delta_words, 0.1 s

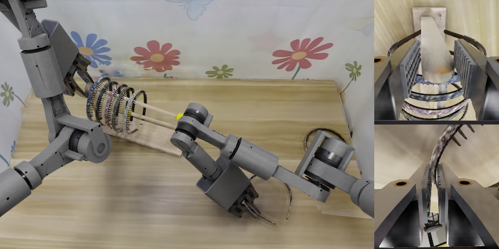R 170 832 204, 56 80 -24, 66 -26 70, 5. L -266 678 488, 18 98 8, 32 -14 94, 32. Camera 878, 0 87 49, 100 0 0

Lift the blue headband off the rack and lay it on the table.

R right 1 down 12 away 1 tipaway 0 close 5 L right 0 tipaway 0 close 4
